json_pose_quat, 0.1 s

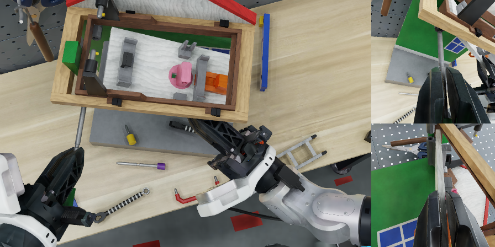R 281 7 204, 74 60 30, -13 -31 94, 7. L 256 154 239, 74 -53 -42, -30 -81 50, 6. Camera 116 59 791, 26 -6 -96, -24 -97 0
{"right": {"position": [0.281, 0.007, 0.204], "rotation": [0.289, 0.295, 0.513, 0.752], "gripper": 0.007}, "left": {"position": [0.256, 0.154, 0.239], "rotation": [0.305, 0.843, -0.016, 0.443], "gripper": 0.006}}

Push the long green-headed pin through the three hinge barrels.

{"right": {"position": [0.281, 0.007, 0.209], "rotation": [0.283, 0.305, 0.506, 0.755], "gripper": 0.000}, "left": {"gripper": 0.000}}
